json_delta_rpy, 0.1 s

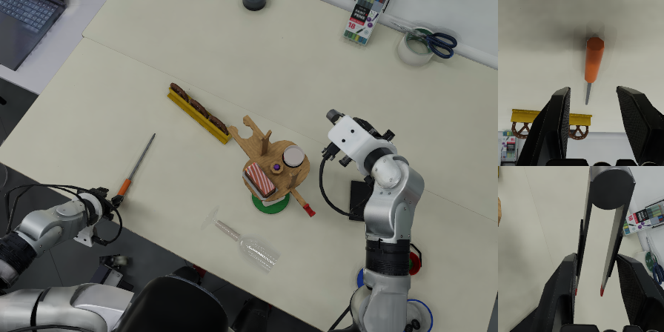R 458 -89 261, 60 54 -59, 79 -31 53, 30. L 177 324 50, 57 5 -82, -8 100 0, 34. Camera 106 -58 940, 29 14 -95, 45 -89 0

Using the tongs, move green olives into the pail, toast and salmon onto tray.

{"right": {"position": {"x": -0.1, "y": -4.0, "z": -7.1}, "rotation": {"roll": -2.9, "pitch": -0.4, "yaw": 2.6}, "grip": 0.34}}
